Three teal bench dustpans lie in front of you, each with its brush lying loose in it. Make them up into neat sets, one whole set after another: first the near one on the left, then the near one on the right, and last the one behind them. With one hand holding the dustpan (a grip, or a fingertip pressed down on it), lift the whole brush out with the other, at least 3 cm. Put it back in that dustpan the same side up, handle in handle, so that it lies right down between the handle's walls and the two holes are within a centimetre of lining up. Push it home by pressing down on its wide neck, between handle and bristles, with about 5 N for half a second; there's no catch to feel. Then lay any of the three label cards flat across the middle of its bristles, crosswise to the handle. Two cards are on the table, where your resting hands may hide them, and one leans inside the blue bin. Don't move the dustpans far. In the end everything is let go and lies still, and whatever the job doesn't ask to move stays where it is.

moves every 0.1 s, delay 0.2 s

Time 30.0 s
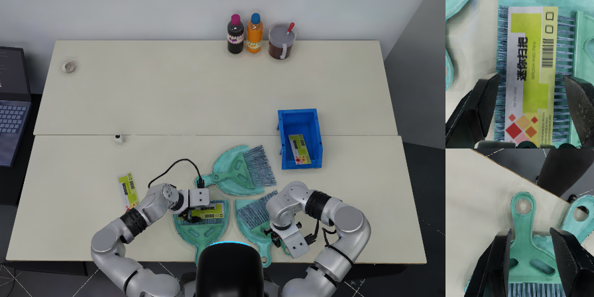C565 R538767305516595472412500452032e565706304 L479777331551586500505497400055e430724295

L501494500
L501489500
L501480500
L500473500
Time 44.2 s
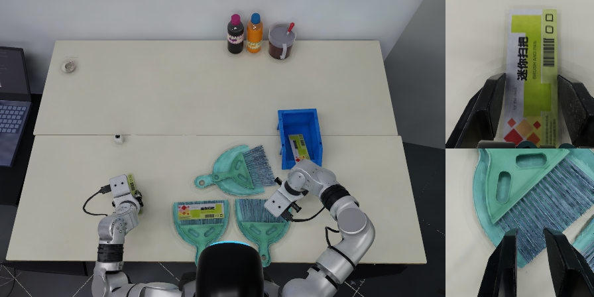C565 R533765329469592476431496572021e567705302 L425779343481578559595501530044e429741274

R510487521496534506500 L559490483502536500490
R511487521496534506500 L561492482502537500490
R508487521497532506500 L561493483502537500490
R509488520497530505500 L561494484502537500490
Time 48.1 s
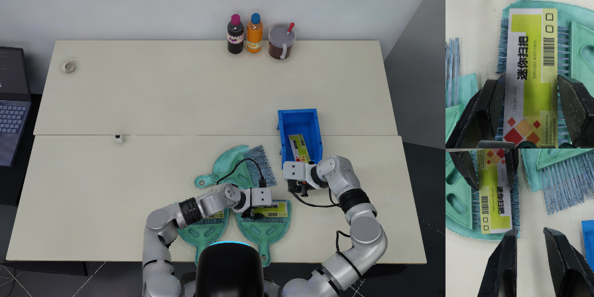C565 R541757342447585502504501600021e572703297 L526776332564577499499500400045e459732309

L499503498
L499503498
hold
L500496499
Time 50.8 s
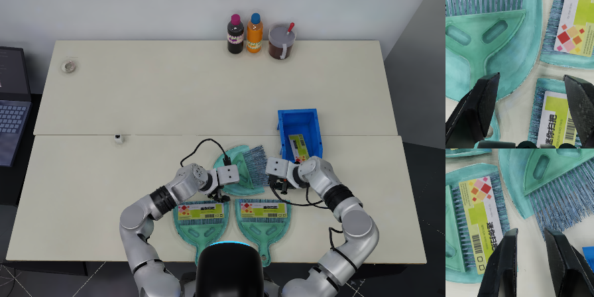C565 R528762347447584512525502597021e567705302 L496768345550587507519498402055e446720309

R458518512496524502500 L459506517499493508500
R471513511498519501500 L477504510499496505500
R478510508498514501500 L487503505500498503500
R488505505499508500500 L494503502
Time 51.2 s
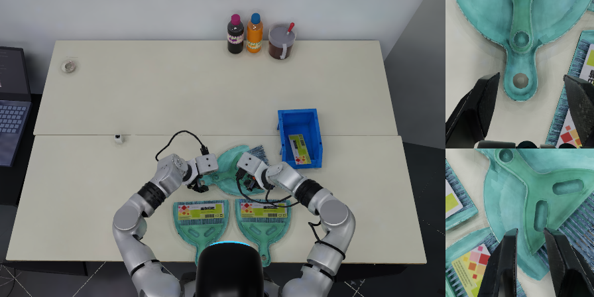C565 R510769352450583523551506586021e558710309 L481770352541591511528498404055e443718308

R495502502499504500500e496508501 L496502501
Re501506499 L496502500
L496503500
L496503500
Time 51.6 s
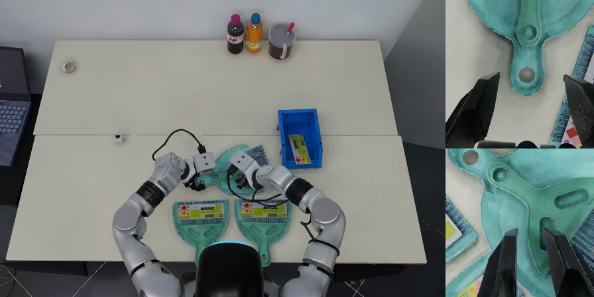C565 R506771354452583527560509580021e554713310 L480770353540591511529499404055e443718308

L498502500
L498502500
hold
hold
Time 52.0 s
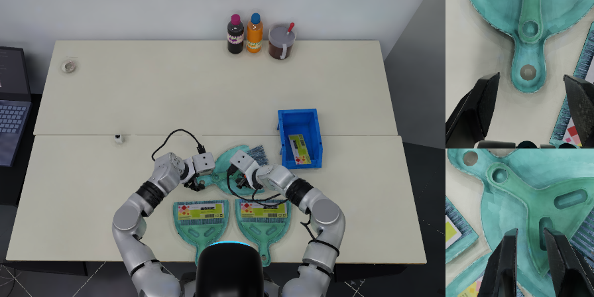C565 R506771354452583527560508580021e554714310 L479770353539591511529499404055e443718308

hold
hold
hold
hold
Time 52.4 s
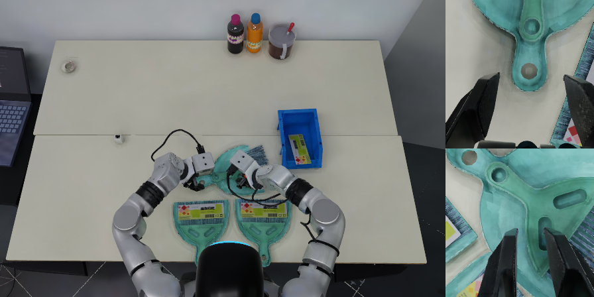C565 R506771354452584528560508580021e554714310 L479770353539591511530499404055e443718308

L502510501
L503519502500502500500
L502521503
L500517503
L499509502
L500503501
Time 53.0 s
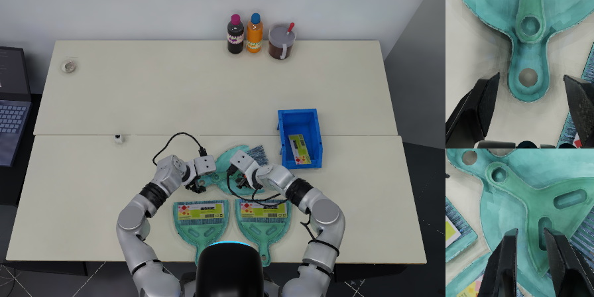C565 R506771354452584527560508580021e554714310 L479776353539591510528498404055e445721308

L500500501500500500474
L501500500500500500474
L501500500500500500485
L501499500500500500491
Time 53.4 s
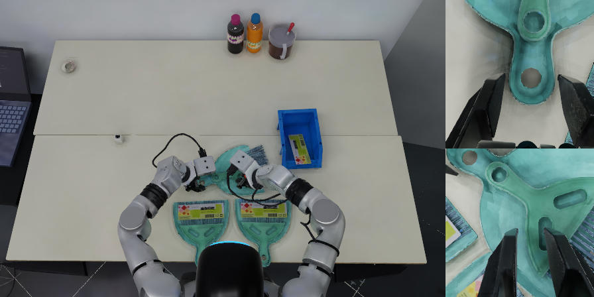C565 R506771354452584527560508580021e554714310 L479778353539591510528499404042e445722308

L501499500500500500491
L501499500500500500491
hold
hold
hold
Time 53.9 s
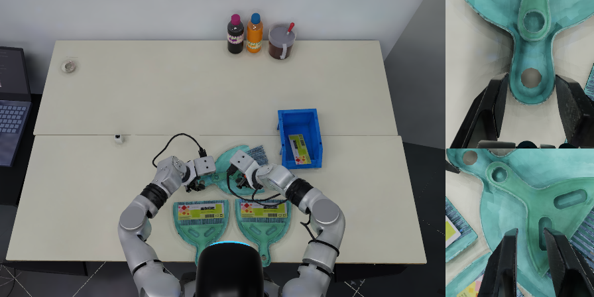C565 R506771354452584527560508580021e554714310 L479778353539591510528499404039e445722308

hold
R500510501
R499520503500499500500
R499522503
R502518504
R503510503
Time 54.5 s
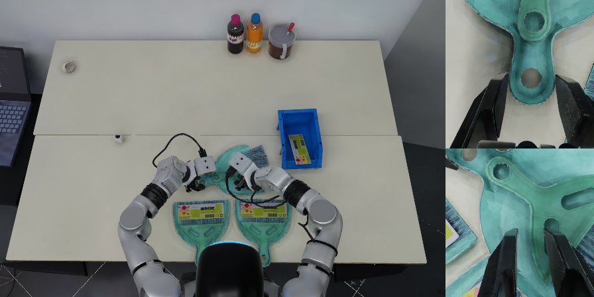C565 R505775354452583526559509580021e553716310 L479778353539591510528499404039e445722308

R503506500
R503504498
hold
R502501501500500500478
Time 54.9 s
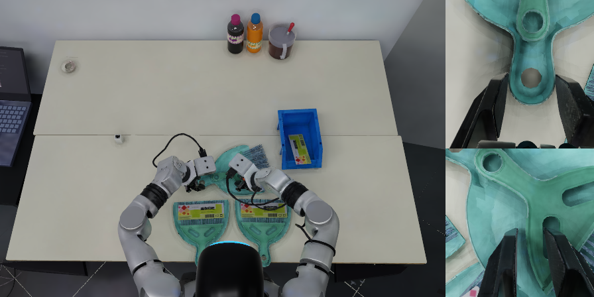C565 R505778354452583527559508580021e551718310 L479778353539592510528499404039e445722308

R502501501500500500478
R502501501500500500486
R501501500500500499486
R501501500500500499486
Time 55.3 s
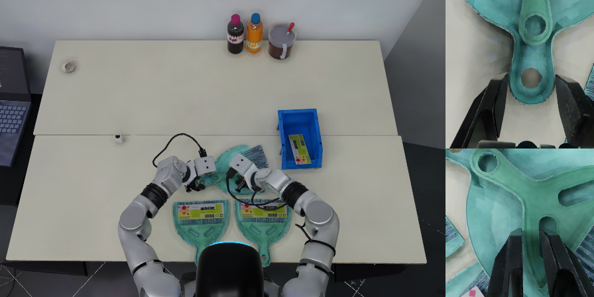C565 R505778354452583527559508581014e552718310 L479778353539592510528499404039e445722308

R501497499
R501492500
R500478499
R498464500
R496459499
